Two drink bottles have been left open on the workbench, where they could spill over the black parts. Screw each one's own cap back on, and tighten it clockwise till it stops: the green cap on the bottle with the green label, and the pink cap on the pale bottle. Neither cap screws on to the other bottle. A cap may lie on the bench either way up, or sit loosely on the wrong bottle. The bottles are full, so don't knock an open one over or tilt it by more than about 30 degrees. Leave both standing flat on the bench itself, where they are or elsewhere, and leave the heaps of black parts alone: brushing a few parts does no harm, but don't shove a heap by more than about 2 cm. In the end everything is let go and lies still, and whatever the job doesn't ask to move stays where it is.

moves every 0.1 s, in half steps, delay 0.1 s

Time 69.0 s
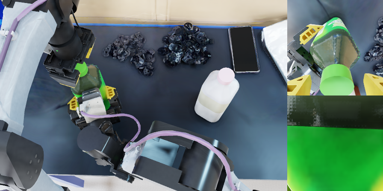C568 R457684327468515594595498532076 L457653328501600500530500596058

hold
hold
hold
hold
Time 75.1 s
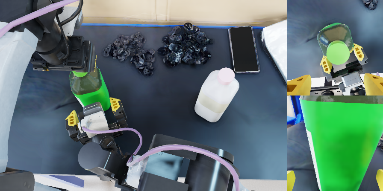C568 R460684317466517593594498534093 L457641323503599516600498494058

R524484474502506502500 L502496502510502499500
R522486476502506502500 L502494504510502499500
R522486476502506502500 L502494504510502499500
R521486479502506502500 L502494506510502497500
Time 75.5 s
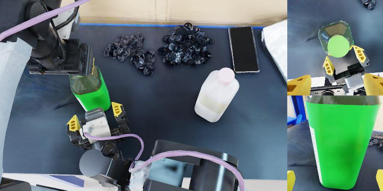C568 R461683314467517593594498534093 L456639322504598518600497494058

R521486479502506502500 L502494506510502497500
R519486485502506502500 L505500508508502499500
R519488489502506500500 L505504512506502500500
R518488493 L505508514
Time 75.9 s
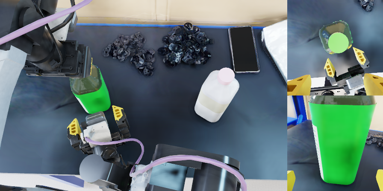C568 R461683312467516593594498534093 L456636320504598522600497494058

R518488493 L505510516
R516490493 L505510516
R516490493 L505510516
R512490495 L505506514
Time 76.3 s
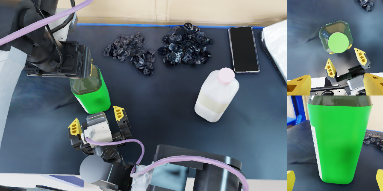C568 R462682311468516593594498533093 L456637320504598522600497494058

R508494497 L503502512
R504498500 L503502508
L500502504
hold
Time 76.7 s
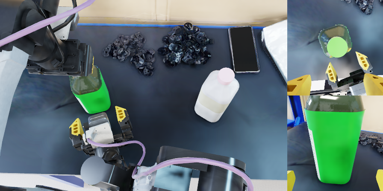C568 R463681311469515594595498531093 L457637322504597524600497493058

hold
hold
hold
hold
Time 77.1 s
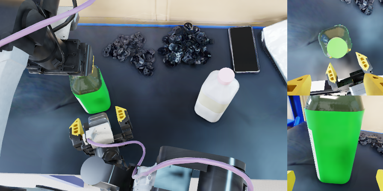C568 R463681311469515594595498531093 L457637322504597524600497493058

hold
hold
hold
hold
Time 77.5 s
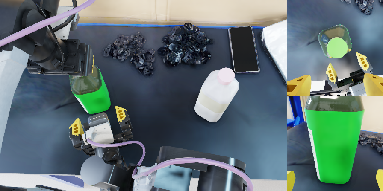C568 R463681311469515594595498531093 L457637322504597524600497493058

hold
hold
hold
hold
